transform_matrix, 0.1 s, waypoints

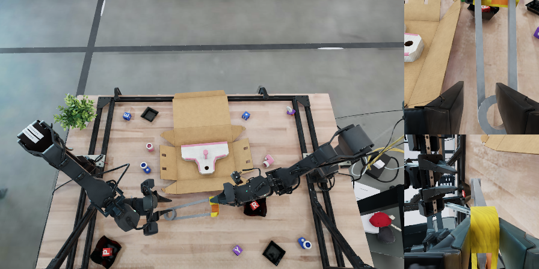R -131 -34 133, -15 93 -34, 6 -34 -94, 21. L -145 130 123, 12 -82 -56, -99 -15 1, 29. Camera -305 10 1041, 43 0 -90, -1 -100 0
right matrix: 0.987 0.062 -0.150 -0.131 0.163 -0.337 0.927 -0.034 0.007 -0.939 -0.343 0.133; gripper: 0.021
left matrix: 0.090 -0.988 0.122 -0.145 -0.554 -0.152 -0.818 0.130 0.827 0.006 -0.562 0.123; gripper: 0.029

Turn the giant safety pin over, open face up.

right matrix: 0.988 0.053 -0.148 -0.131 0.157 -0.338 0.928 -0.034 -0.001 -0.940 -0.342 0.133; gripper: 0.008
left matrix: 0.085 -0.989 0.124 -0.145 -0.546 -0.150 -0.824 0.130 0.834 0.003 -0.552 0.122; gripper: 0.030
